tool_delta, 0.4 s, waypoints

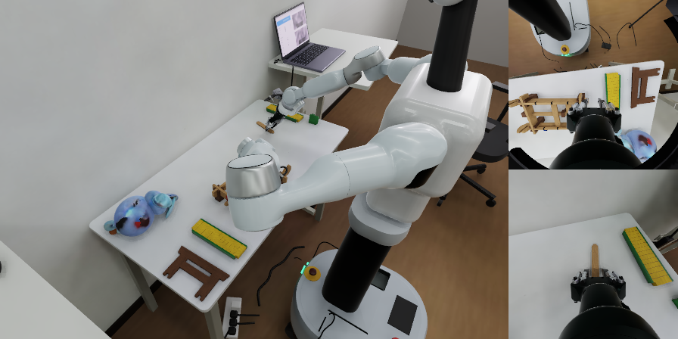R 78 949 1374, -32 87 38, 77 0 64, 42. L -42 845 719, -19 97 16, -66 -1 -75, 31. Camera 962, 0 67 74, 100 0 0

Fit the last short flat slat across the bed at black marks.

R501500500500500500458 L499500501500500500501
